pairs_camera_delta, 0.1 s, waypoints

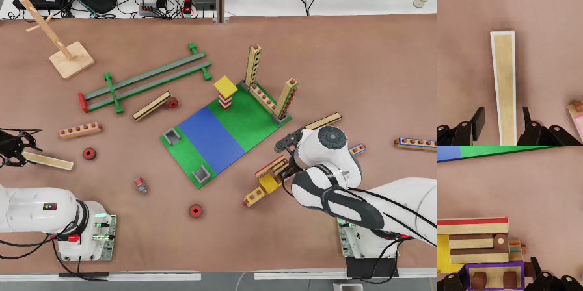R 269 97 984, -2 31 95, 84 -52 19, 75. L -722 43 1031, 26 40 88, 23 -91 34, 51. Camera 1036, -1 -35 -94

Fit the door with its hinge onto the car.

R: position x=+0 y=+0 z=+1 rotation rx=-0.1 ry=+0.0 rz=+0.0 grip=-40 | L: position x=+1 y=+0 z=+0 rotation rx=+0.2 ry=-0.1 rz=+0.0 grip=+1
